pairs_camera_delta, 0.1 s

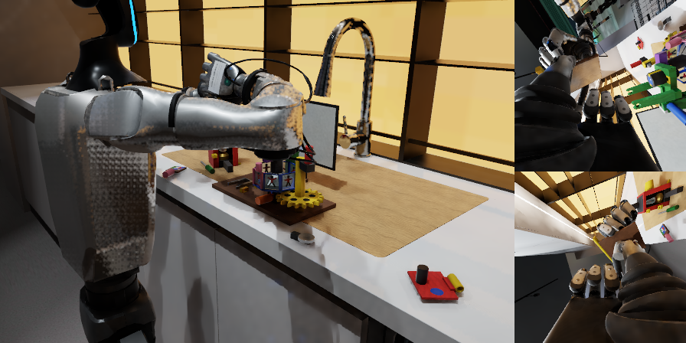R -67 -165 850, 0 -2 100, 92 39 1, 15, tips -4 -81 140, -3 -111 141, 3 -82 91, 19 -84 92, 32 -91 85. L -67 -163 871, 9 24 -97, 93 -37 -1, 42, tips -5 75 140, -4 131 141, 6 89 85, 19 95 84, 32 100 78. Camera 378, 0 -94 -33

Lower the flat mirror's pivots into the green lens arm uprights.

R: position x=+0 y=+0 z=+0 grip=-15 | L: position x=+0 y=+0 z=+0 grip=+6 thumb thumb_x=+0 thumb_y=+0 thumb_z=+0 index index_x=+0 index_y=+0 index_z=+0 middle middle_x=+0 middle_y=+0 middle_z=+0 ring ring_x=+0 ring_y=+0 ring_z=+0
